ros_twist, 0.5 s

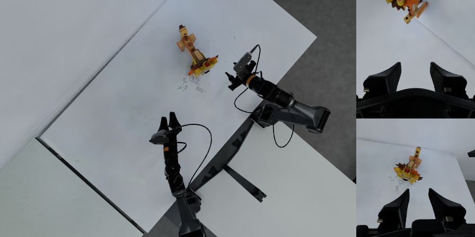R 283 -291 275, 67 -11 -74, 1 -99 16, 47. L 351 47 289, 70 -66 -29, 26 61 -75, 56. Camera 284 52 1340, 3 -3 -100, -75 -66 0

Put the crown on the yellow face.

right_twist: {linear: {x: 0.000, y: 0.000, z: 0.000}, angular: {x: 0.00, y: 0.00, z: 0.00}}
right_gripper: {position: 0.048}
left_twist: {linear: {x: -0.090, y: 0.052, z: -0.086}, angular: {x: 0.57, y: -0.06, z: -0.23}}
left_gripper: {position: 0.058}
